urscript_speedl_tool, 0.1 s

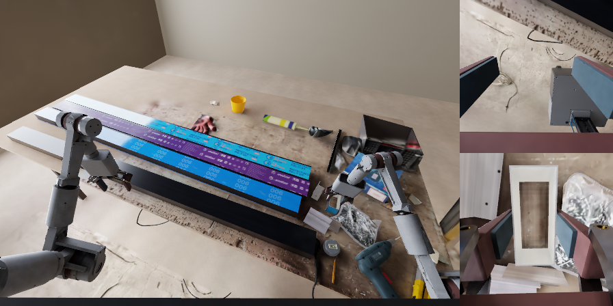R 456 757 464, 10 98 18, 89 -1 -46, 42. L -408 611 420, -1 100 4, 100 1 1, 78. Base. Camera 803, 0 71 71, 100 0 0

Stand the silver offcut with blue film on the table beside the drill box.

speedl(in_tool([0.016, -0.005, -0.039, 0.00, 0.00, 0.00]), a=5) # right
rq_move(255) # right
speedl(in_tool([0.000, 0.000, 0.000, 0.00, 0.00, 0.00]), a=5) # left
rq_move(0) # left
set_base([0.000, 0.000, 0.00])
